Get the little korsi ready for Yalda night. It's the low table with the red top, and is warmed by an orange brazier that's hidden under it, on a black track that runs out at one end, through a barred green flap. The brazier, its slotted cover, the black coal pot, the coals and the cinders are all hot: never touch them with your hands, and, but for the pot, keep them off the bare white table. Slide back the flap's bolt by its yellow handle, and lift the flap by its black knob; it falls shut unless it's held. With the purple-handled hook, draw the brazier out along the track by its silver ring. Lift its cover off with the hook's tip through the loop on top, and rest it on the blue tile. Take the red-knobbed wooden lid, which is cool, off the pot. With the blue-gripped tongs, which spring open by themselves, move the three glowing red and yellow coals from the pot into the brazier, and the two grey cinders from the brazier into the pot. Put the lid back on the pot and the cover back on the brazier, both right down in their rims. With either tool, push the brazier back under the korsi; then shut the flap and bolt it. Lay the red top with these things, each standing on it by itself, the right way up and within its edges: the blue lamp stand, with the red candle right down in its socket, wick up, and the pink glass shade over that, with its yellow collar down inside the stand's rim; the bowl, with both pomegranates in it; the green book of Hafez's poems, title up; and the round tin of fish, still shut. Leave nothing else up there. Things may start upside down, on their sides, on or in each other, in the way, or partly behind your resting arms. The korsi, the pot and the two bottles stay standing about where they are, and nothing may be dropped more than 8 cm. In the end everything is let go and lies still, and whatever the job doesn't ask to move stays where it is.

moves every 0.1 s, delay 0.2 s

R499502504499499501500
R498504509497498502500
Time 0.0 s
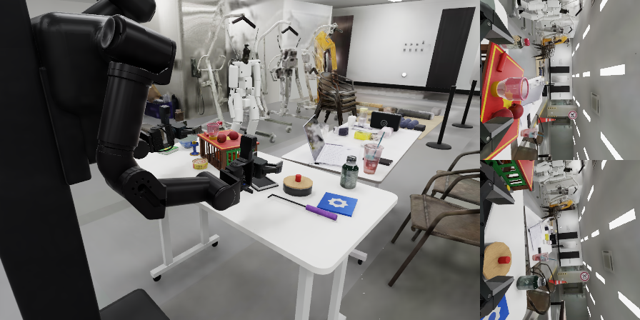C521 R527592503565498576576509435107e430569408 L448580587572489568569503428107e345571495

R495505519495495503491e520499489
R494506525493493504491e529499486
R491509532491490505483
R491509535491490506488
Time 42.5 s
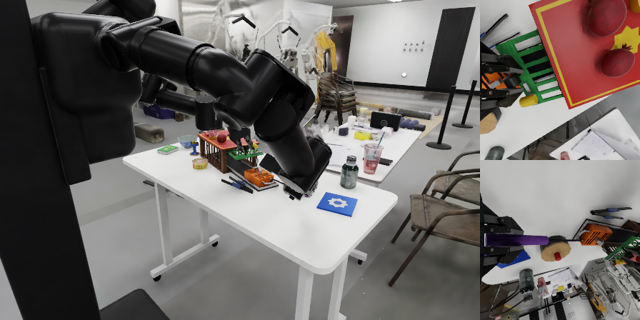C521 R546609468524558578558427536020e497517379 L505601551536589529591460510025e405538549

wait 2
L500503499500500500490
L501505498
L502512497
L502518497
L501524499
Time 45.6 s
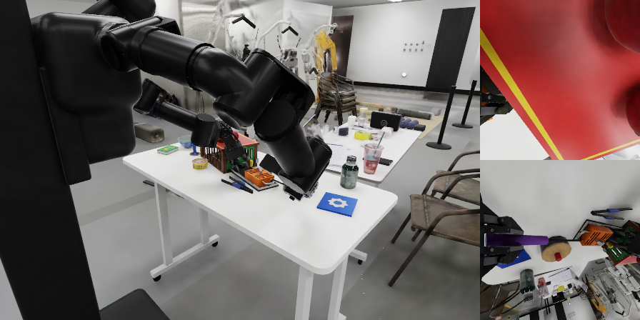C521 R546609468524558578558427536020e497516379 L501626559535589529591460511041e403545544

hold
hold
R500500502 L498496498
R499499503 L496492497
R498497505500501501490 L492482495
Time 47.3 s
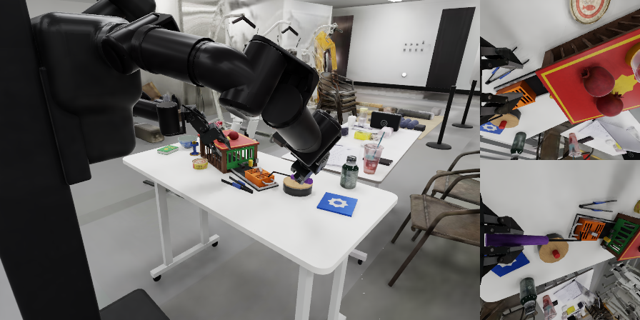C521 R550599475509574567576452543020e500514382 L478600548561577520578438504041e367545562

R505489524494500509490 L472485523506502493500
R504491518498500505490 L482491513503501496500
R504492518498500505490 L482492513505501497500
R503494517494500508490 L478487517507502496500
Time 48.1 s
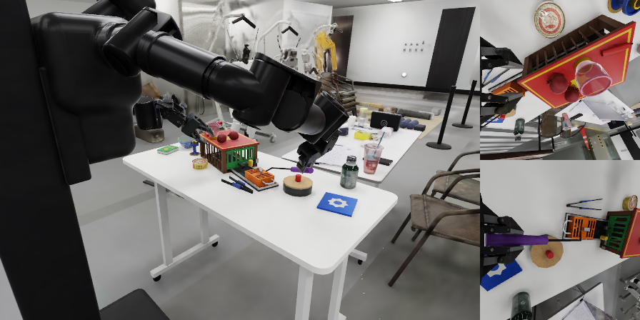C521 R552595487492583555584476548020e505520395 L463590562571565528569429489041e345536568

R504492523494499508490 L470486520511502499500
R503493516497499505490 L480492511507502500500
R502496514498500504490 L479493509507503502500
R502501512496500505490 L474488511510504502500
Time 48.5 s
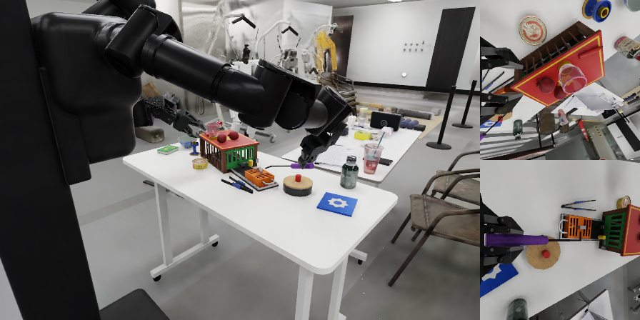C521 R554593492483586548586489549020e507523404 L453586568572561533568430479041e334530568

R501502515496500506490 L469486515512504502500
R501503512498500504490 L468486512512505503500
R501506508499500502490 L467485511513506504500
R500506505 L474488508511505504500
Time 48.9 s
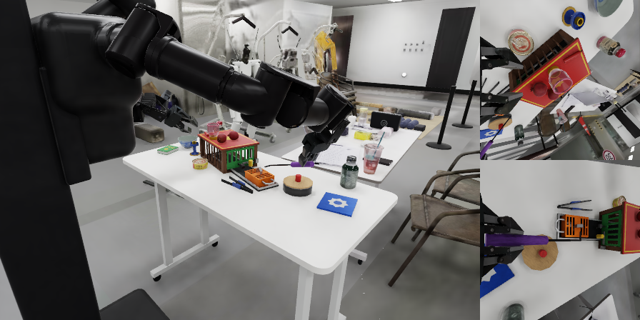C521 R555595496477587544587499549020e508524412 L441579573573557538568438462041e324520567

R499505504 L474488506512505506500
R499505503 L471486505514507507500
R499503502 L479491504509505505500
R498501502 L483492505509505505500
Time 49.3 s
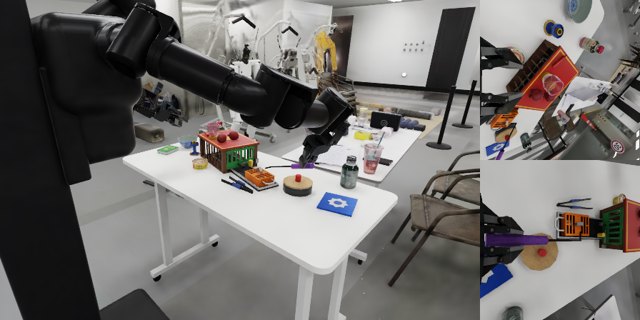C521 R555597496476587544587499549020e508525415 L432574576573555542568450447041e316511565

R498500502 L483490505512507507500
R499500502 L485493505509505505500
L490494507509506506500
L491496508512508508500
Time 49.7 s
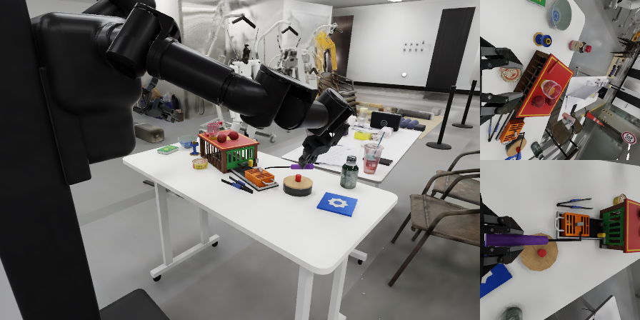C521 R555597496476587544587499549020e508526415 L425572578572555543567463436041e311502562

L495495508509505505500
L497498508507505506500
L498499509508506507500
L499498512509506506500
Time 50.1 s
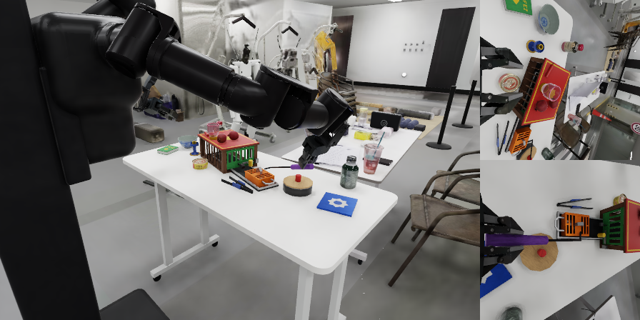C521 R555598497476587544587499549020e508526416 L423571580570557543563478426041e309499560

L500499507505503503500
L499498506505503503500
L499499507507505505500
L499499508507504505500
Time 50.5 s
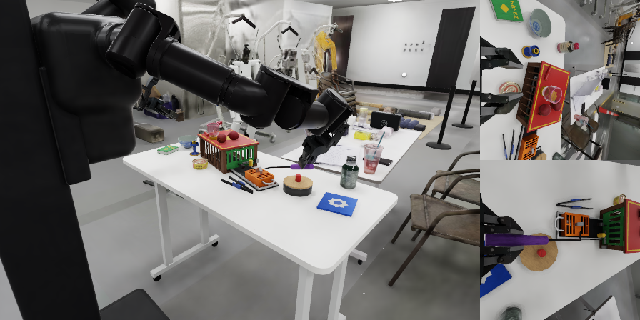C521 R555598497476587544587499549020e508526416 L423571583569557544559491420041e308498560

L499499506505503503500
L499499505504503503500
L499499503503502502500
L500498502
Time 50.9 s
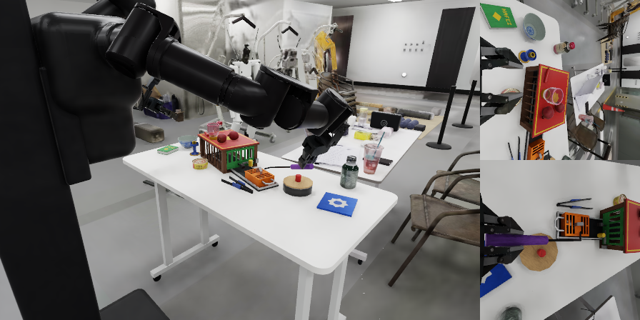C521 R555597497476587544587499549020e508526416 L422571585568558545555499417041e308497560

hold
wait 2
R499501499
R497503499
R494505496
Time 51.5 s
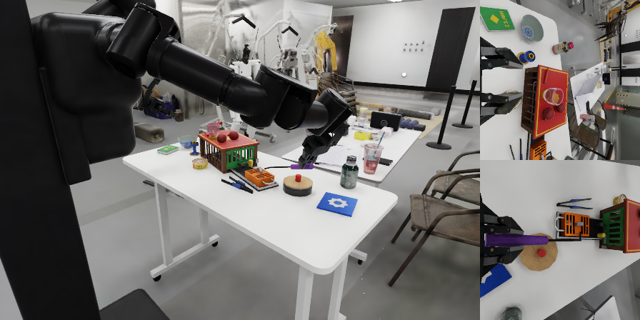C521 R555597497476587544587499549020e508526415 L423571585568557545555500416041e308497560

R493506493
R490505490
R488503490
R488501489
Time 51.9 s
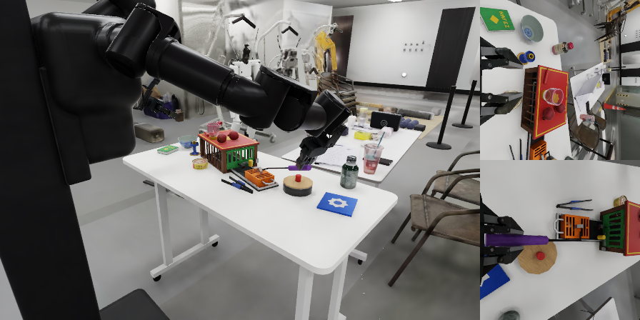C521 R551599496476587544587499550020e507526411 L423571585568557545555500416041e308497560

R489500490
R492498492
R494496494
R498493496
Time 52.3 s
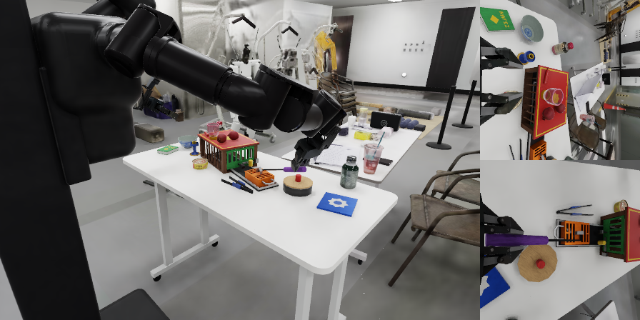C521 R547599493476587544587499550020e507525407 L422571585568557545555500416041e308497560

R500491497
R501490498
R502488498
R501485499
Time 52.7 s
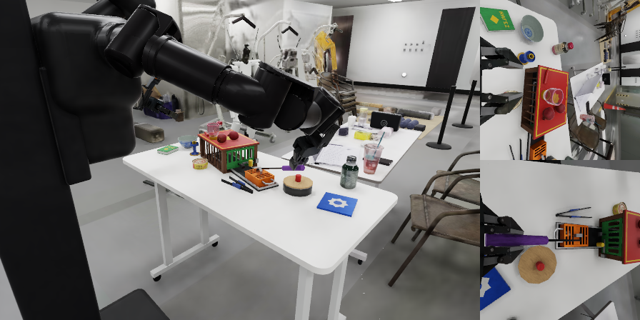C521 R546596492476587544587499549020e507523404 L422571585568557545555500416041e308497560

R501482499
R501481499
R502481499
R502485499
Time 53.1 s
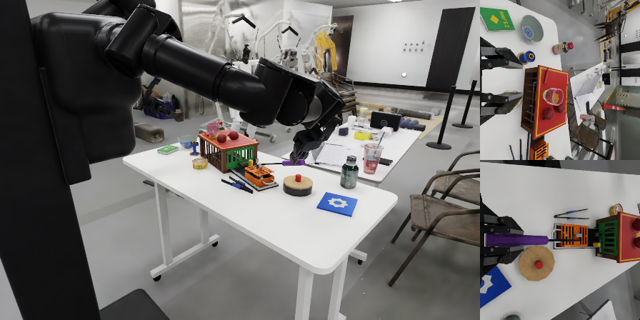C521 R546590492476587544587499549020e507521403 L422571585568557545555500416041e308497560

R501489499
R501494499
R501497499
R501498499
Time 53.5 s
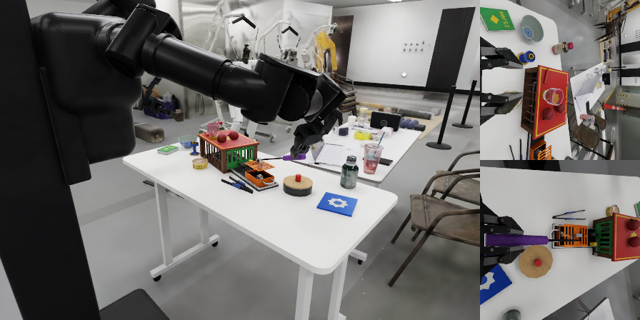C521 R546586492476587544587499550020e508520402 L422571585568557545555500416041e308497560

R501499499
R501499499
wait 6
R501500497500501501490
R502500494500503501490
R505500489499506500490
R505501486499508499490
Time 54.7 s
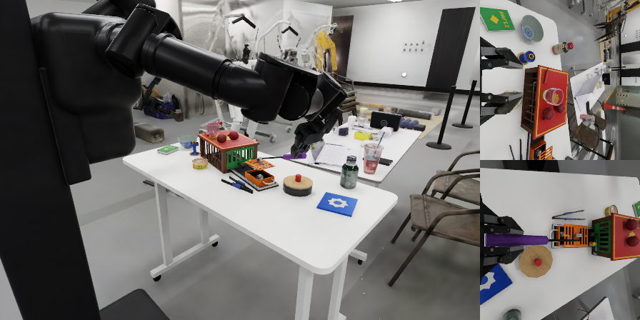C521 R547585491476586544588500548020e507519401 L422571585568557545555500416041e308497560

R507501480500511500490
R508502475500513500490
R511502469499516499490
R511502467499517500490
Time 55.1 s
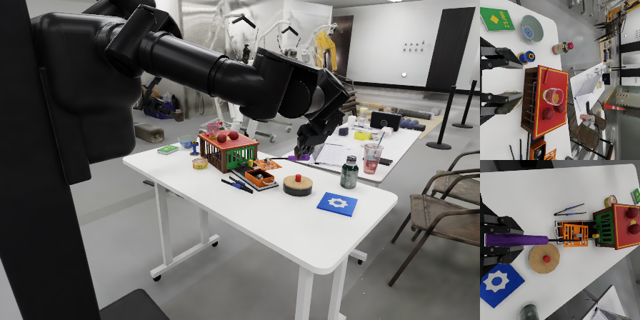C521 R550585484484586547594500533020e506516394 L422571585568557545555500416041e308497560

R512502465499518500490
R513502465499518499490
R512502464499518499490
R512502464499518500490
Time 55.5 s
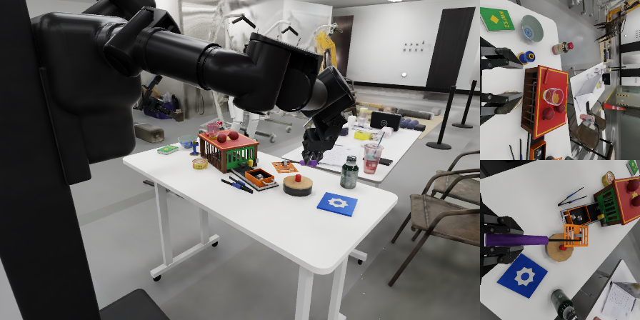C521 R556585470498586550600500504020e502508384 L422571585568557545555500416041e308497560

R512502464499518500490
R513502464499518500490
R512504466499517499490
R511507467499516499490
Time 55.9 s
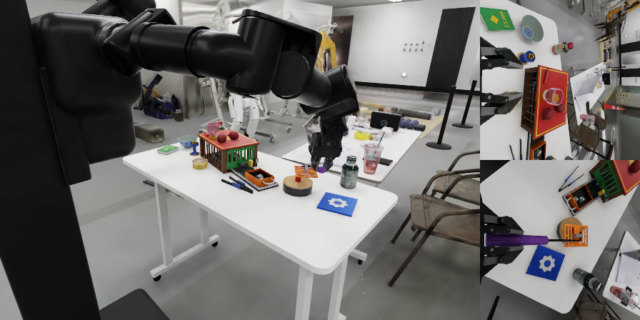C521 R560585458510586550598500480020e499502378 L422571585568557545555500416041e308497560

R508513470499514500490
R509517472499513500490
R507521477499511500490
R505522481499509500490
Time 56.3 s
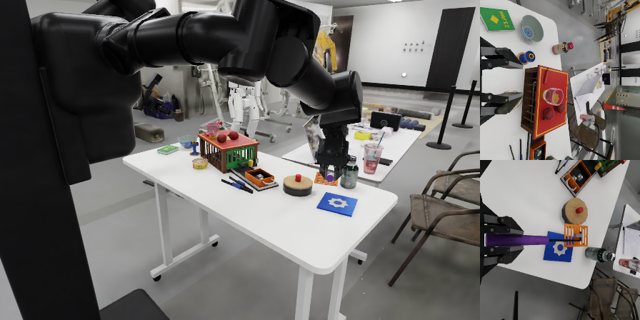C521 R564588446521586546592499460020e497497375 L422571585568557545555500416041e308497560

R502524487499506501490
R501524491499504501490
R500517496
R499514498
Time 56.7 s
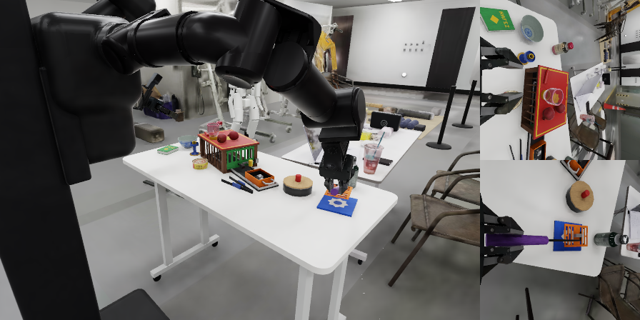C521 R566596441525587543587499451020e497499375 L422571585568557545555500416041e308497560

R500514499
R499515498
R499512499
R498510500
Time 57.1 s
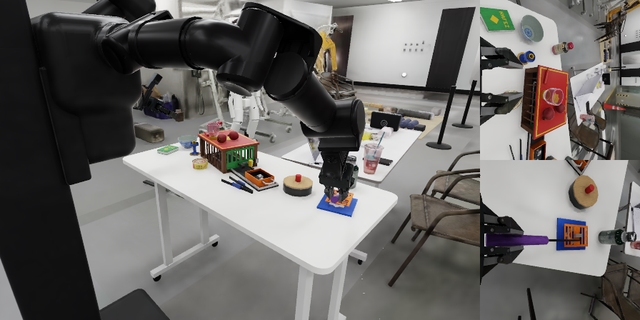C521 R567601440525587543587499451020e498502376 L422571585568557545555500416041e308497560

R498510500
R498510500
R498509500
R498508500
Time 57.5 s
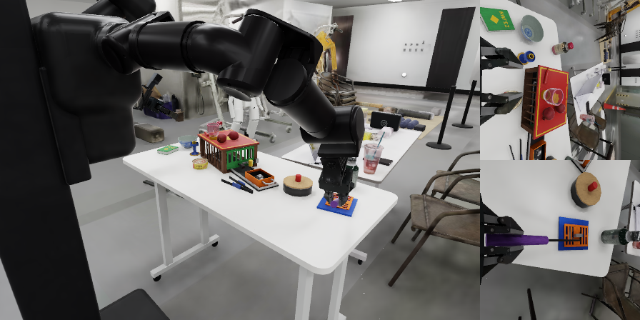C521 R567604440525587543587499451020e498504376 L422571585568557545555500416041e308497560

R498507499
R498505499
R498504499
R498503500
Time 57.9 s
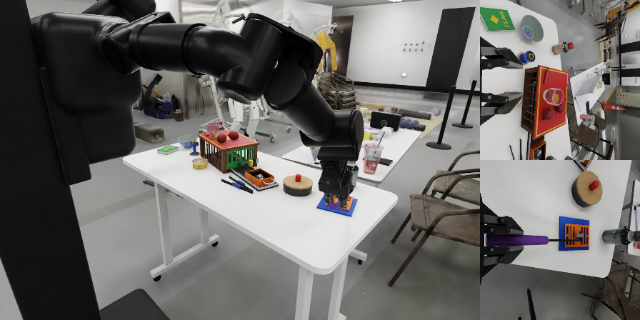C521 R567606440525587543587499451020e498505377 L422571585568557545555500416041e308497560

R498503500
R498502500
hold
hold
hold
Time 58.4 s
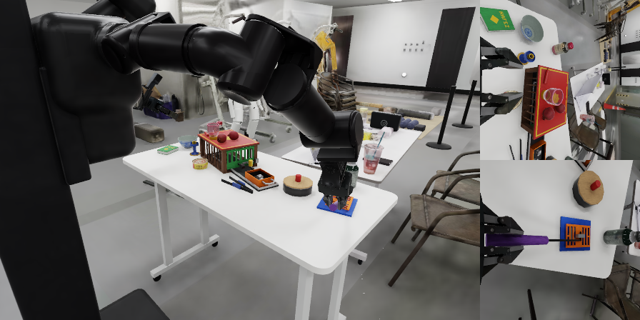C521 R566606440525587543587499451020e498505377 L422571585568557545555500416041e308497560

hold
R502500499
R505500497
R510500495
R514499494
R517497493
R519496492
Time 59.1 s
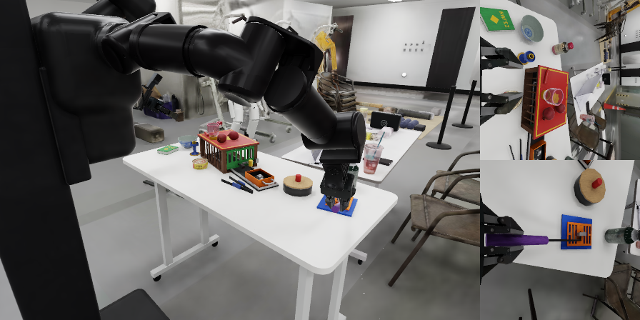C521 R569607438525587543587499451020e498506377 L422571585568557545555500416041e308497560

R517491493
R514485495
R503480498502501498490
R494477499503502497490
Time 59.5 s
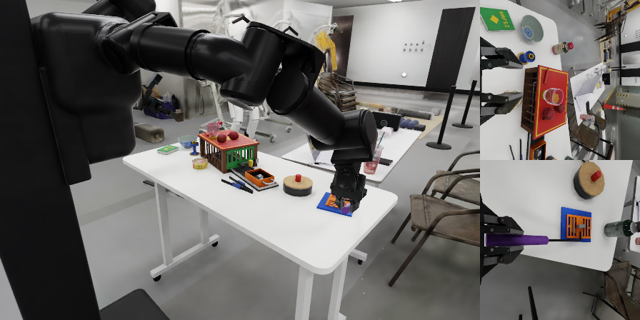C521 R574603435525587543587500451020e498505377 L422571585568557545555500416041e308497560

R477487500505501497490
R467497501506500497490
R470504497503500499490
R472509498503500498490
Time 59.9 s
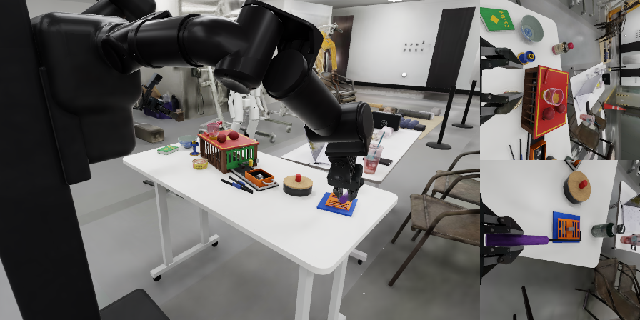C521 R568598437530581550586499449020e496499374 L422571585568557545555500416041e308497560

R471512501506501496490
R464517500506501498490
R466521499505500499490
R468522501505500498490
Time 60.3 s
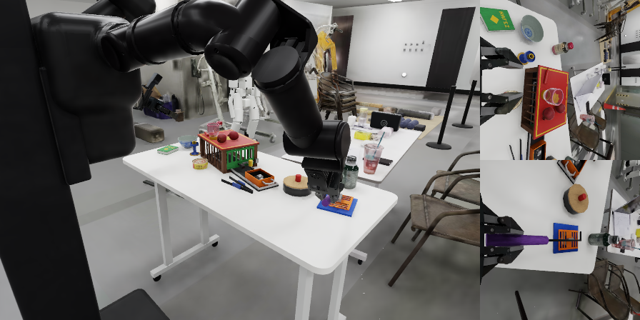C521 R556602439534576556586499448020e495495372 L422571585568557545555500416041e308497560

R468525502505501498490
R469528502505501499490
R472530502504500499490
R476529501504500498490
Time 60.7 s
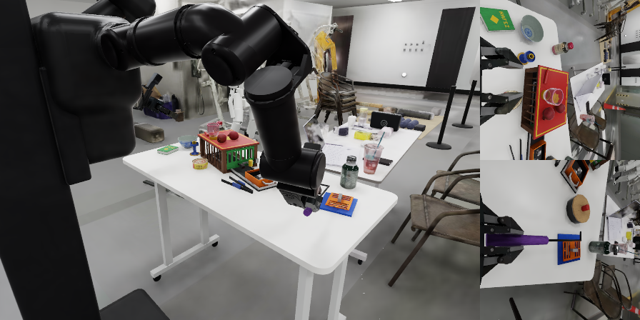C521 R545610440538569561585500448020e494500371 L422571585568557545555500416041e308497560

R486517500
R490516498
R494515500501501499490
R491518501
